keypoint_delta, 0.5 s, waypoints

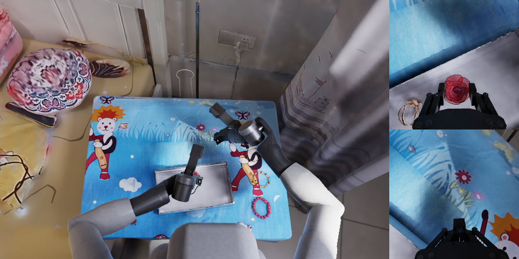R 110 1178 526, -38 85 37, 70 0 72, 0. L 16 1233 369, 14 90 42, 95 0 -31, 38. Camera 1281, 2 91 42, 100 -2 0

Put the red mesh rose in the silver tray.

R500500500502500500502500500 L501523498516501493483500504
